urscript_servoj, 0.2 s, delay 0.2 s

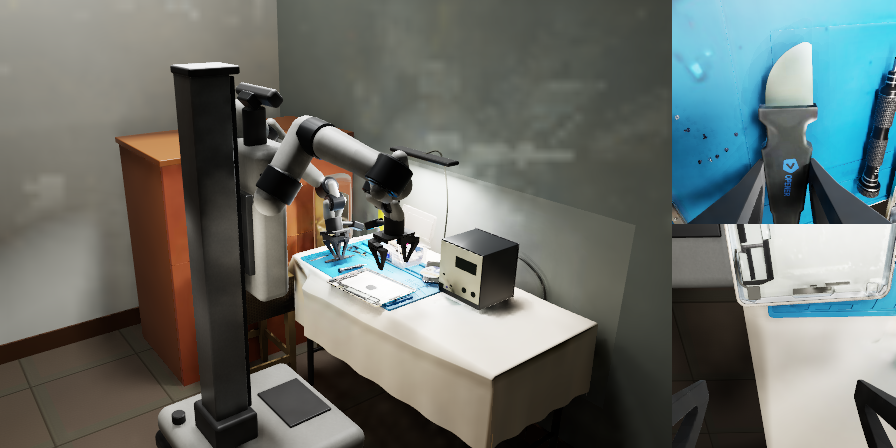R joints -54 73 -74 -141 -7 59 -58, 309 -182 145, 1 -1 -100, 100 0 1, 89. L joints -60 41 -88 -76 116 41 12, 378 177 22, -2 -29 -96, -4 -96 29, 26. Camera -731 -1366 832, 54 77 -34, 81 -58 0
servoj([-0.9392, 1.2684, -1.2933, -2.4581, -0.1248, 1.0262, -1.0084]) # right
rq_move(2) # right
servoj([-1.0545, 0.7097, -1.5379, -1.3184, 2.0300, 0.7231, 0.2077]) # left
rq_move(181) # left

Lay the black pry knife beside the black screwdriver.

rq_move(3) # right
servoj([-1.0907, 0.6842, -1.6122, -1.3060, 2.0724, 0.6650, 0.1955]) # left
rq_move(144) # left
